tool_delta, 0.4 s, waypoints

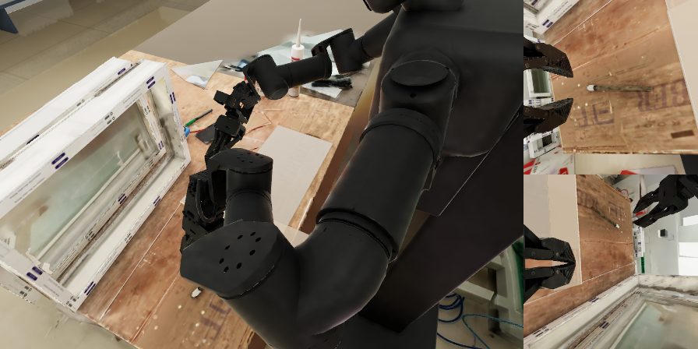R -156 677 623, -43 54 -72, -86 1 51, 0. L -152 676 302, -23 93 -27, 76 0 -65, 38. Camera 781, 0 75 66, 100 0 0

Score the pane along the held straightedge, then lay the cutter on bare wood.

done
